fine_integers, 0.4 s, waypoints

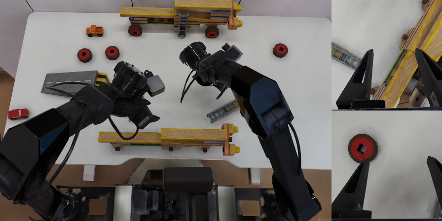R 420 -154 79, 41 -39 -82, -73 -68 -4, 74. L 259 71 180, 18 -49 -85, -85 -51 12, 53. Camera -1 33 954, 32 0 -95, 0 -100 0
42005,-15372,7881,25767,-11426,8255,7354,25882,7075,18035,23857,-12967,5761,5331

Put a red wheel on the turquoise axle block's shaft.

46652,-13203,8825,24114,-9349,11646,7552,21212,3542,17114,18549,-17151,7020,5406
